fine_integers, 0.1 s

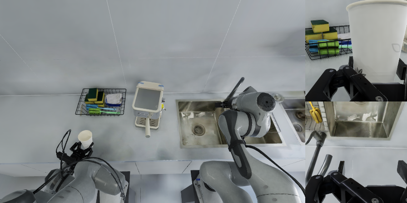R 349 -364 395, 50 0 -87, -2 100 -1, 88. L 249 481 119, 90 -42 -9, -42 -91 0, 66. Camera -135 48 1194, 54 0 -84, -2 -100 -1
34923,-36423,39525,-261,26192,-105,8759,24861,48088,11861,20828,-4511,18926,6639

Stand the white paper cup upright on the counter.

34923,-36424,39525,-261,26192,-105,8760,24943,48074,8760,20514,-4457,19250,6622
